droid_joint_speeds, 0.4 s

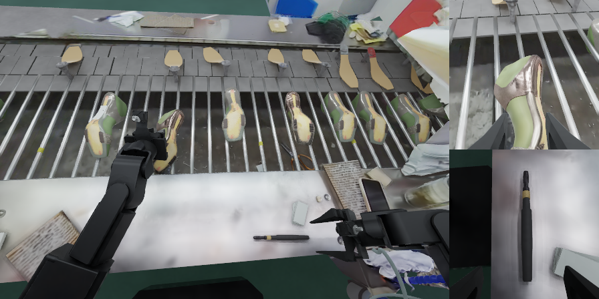R joints -18 60 19 -80 -32 85 17, 322 -343 69, 3 69 -72, 100 -6 -2, 65. L joints 33 -3 -29 74 17 18 -40, 629 72 95, 87 -15 -47, -15 -99 4, 31. Camera 296 -66 598, 47 -10 -88, -7 -100 7

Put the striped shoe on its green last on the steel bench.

[0.00, 0.00, 0.00, 0.00, 0.00, 0.00, 0.00, 0.35, 0.38, 0.22, 0.00, -0.43, -0.09, 0.35, -0.85, 0.20]
